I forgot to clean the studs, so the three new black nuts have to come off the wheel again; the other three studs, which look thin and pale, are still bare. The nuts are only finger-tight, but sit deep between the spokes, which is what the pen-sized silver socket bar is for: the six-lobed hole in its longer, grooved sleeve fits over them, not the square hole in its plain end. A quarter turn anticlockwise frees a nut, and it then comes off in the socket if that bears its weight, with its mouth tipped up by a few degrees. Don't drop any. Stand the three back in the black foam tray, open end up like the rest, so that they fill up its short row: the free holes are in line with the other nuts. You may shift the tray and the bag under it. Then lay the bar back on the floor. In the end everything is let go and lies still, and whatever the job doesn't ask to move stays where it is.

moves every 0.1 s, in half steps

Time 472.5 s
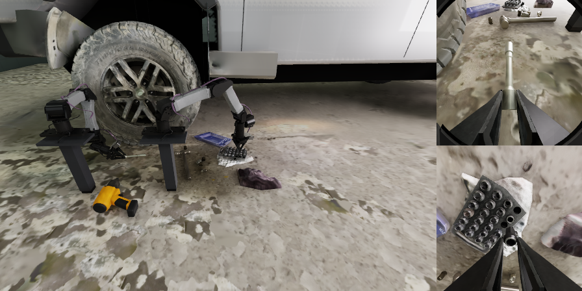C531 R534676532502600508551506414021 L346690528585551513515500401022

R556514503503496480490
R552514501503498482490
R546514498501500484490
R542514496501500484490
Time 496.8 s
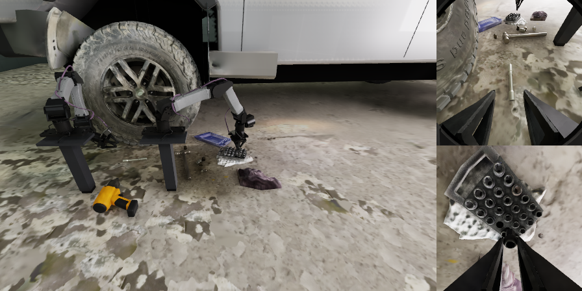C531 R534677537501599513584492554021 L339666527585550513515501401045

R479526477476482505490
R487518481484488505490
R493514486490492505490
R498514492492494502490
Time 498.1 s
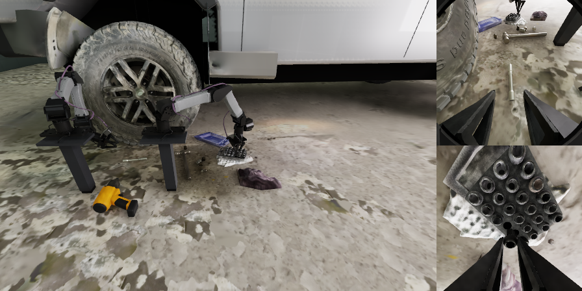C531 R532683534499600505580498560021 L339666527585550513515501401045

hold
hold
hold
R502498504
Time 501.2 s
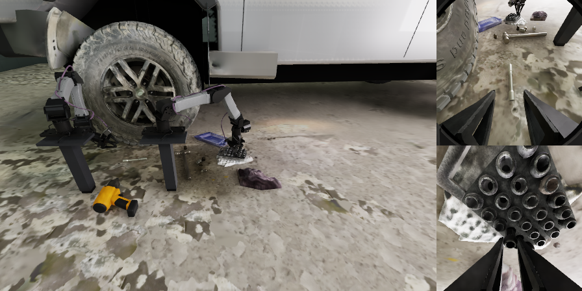C531 R530687534502600499580499560021 L339666527585550513515501401045

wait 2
R500502500
R502504500
R502506500
R502506498
R500508498
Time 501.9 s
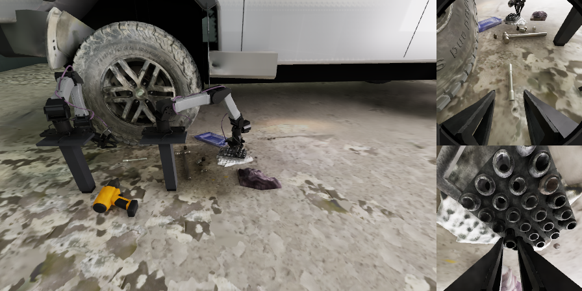C531 R531688535502600500580498560021 L339666527585550513515501401045

R500508498
R498508498
R498508496
R498508496
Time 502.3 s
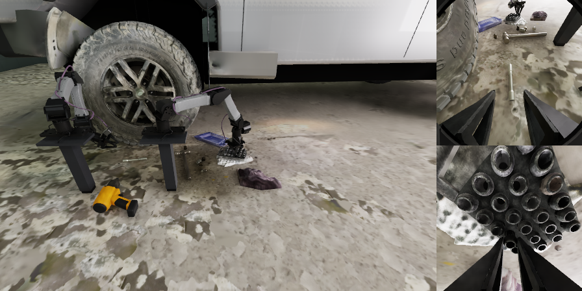C531 R531689535502600500580498560021 L339666527585550513515501401045

R498508498
R498504496
hold
hold
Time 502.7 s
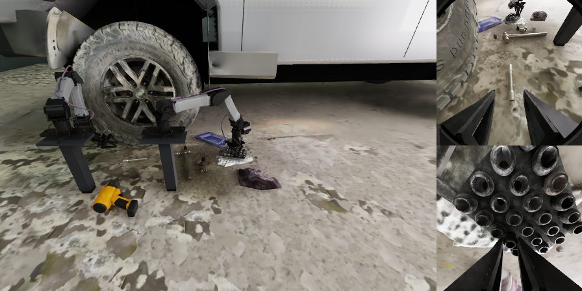C531 R531690535502600500580498560021 L339666527585550513515501401045

hold
R500498498500498502514
R500498498500498502514
R500498498500500502512
hold
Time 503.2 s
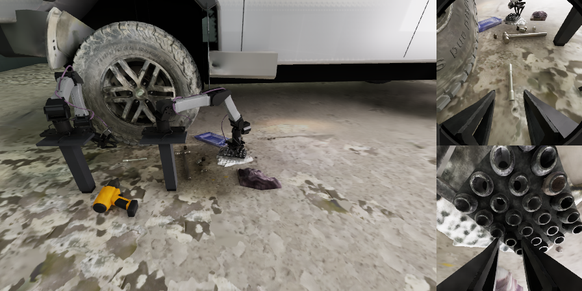C531 R531690535502600499580499560033 L339666527585550513515501401045

hold
hold
hold
hold
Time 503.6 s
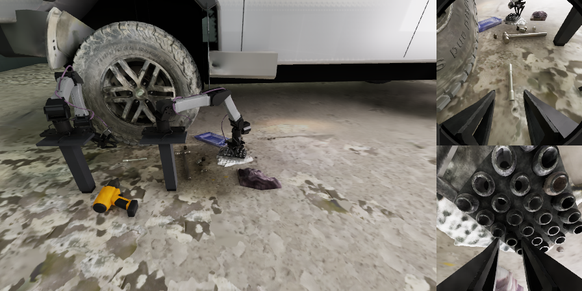C531 R531690534502600499580499560033 L339666527585550513515501401045

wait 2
R502494506
R509488510504498498500
R513482511
R515478511504500496500
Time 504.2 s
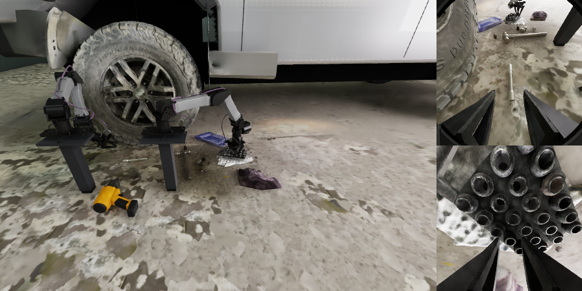C531 R531690535502600500580499560033 L339666527585550513515501401045

R519472517506498494500
R525464519506500494500
R531456522508500492500
R535448526507500490500
R539444520508500492500
R543438510506500494500
R544434502504498496500
R548432495
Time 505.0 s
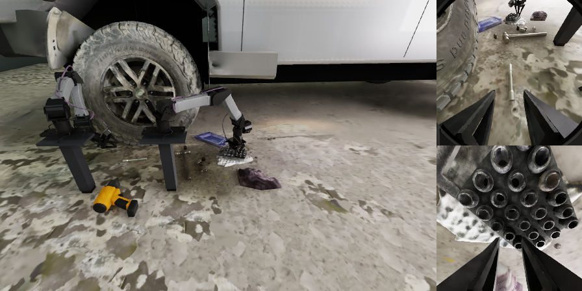C531 R532687534501600499580500560033 L339666527585550513515501401045

R548432493502498496500
R544432494502498498500
R538446500
R532460504
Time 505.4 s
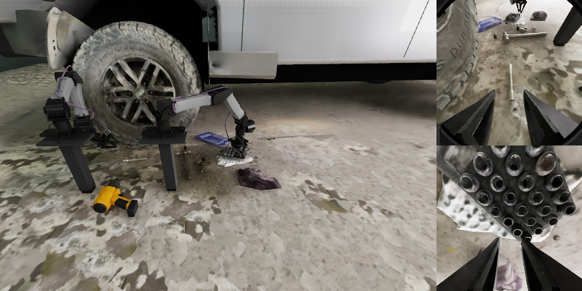C531 R535685530499600498580502560033 L339666527585550513515501401045

R529468508
R527472511504498496500
R523474509
R518478507
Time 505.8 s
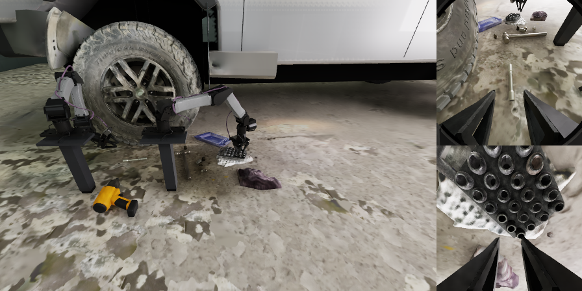C531 R538683532500600499580500561033 L339666527585550513515501401045

R510486501
R508486500
R510486501
R510488501
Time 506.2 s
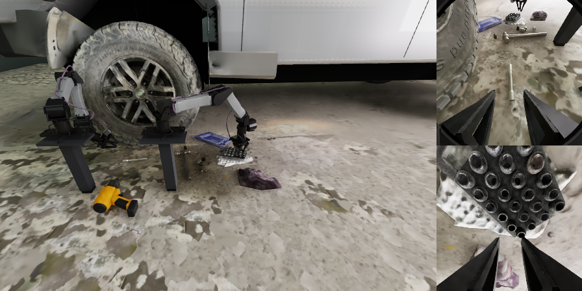C531 R538682531500600499580501561033 L339666527585550513515501401045

R510488503
R508488506
R508488508
R508488508
R508488508
R508488506
R506488506
R506490506
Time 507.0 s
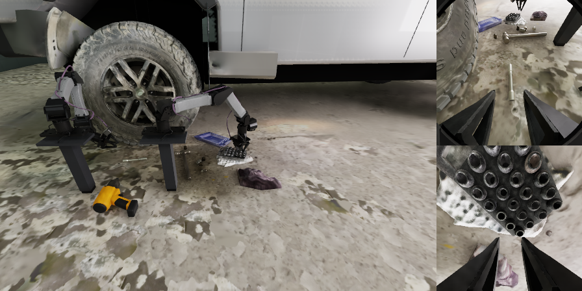C531 R539681531500600499580500561033 L339666527585550513515501401045

R502494504
hold
R496504498
R496504498
R496504498
R496504498
R498504498
R498504498
R498504498
R498504498
R498504498
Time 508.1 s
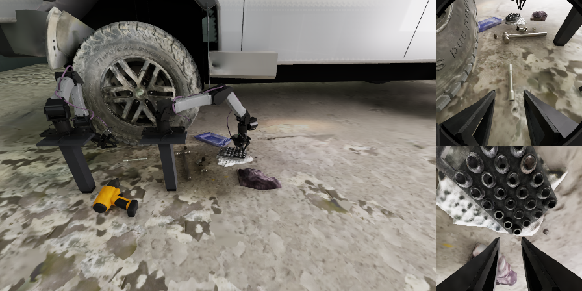C531 R539680532501600500580499561033 L339666527585550513515501401045

R492476494500502500511
R487448491500502500511
R485420489500500498506
R504400502504500494500
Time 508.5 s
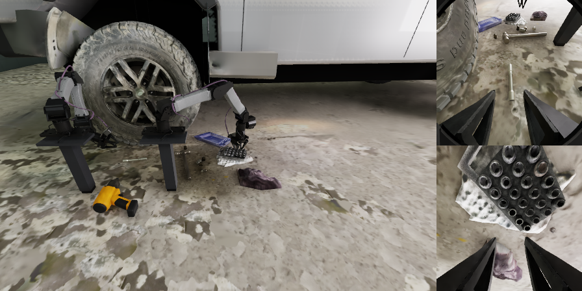C531 R534674529498600498579503561043 L339666527585550513515501401045

R510396503506500492500
R504404500504500494500
R496442494
R494474494
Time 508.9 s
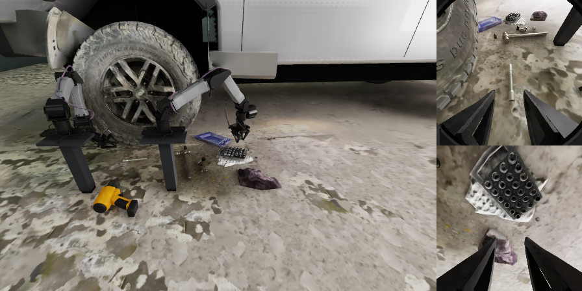C531 R536659530502600500580498561043 L339666527585550513515501401045

R494500494
R490508493
R494506494
R494506494
R494506494
R494506494
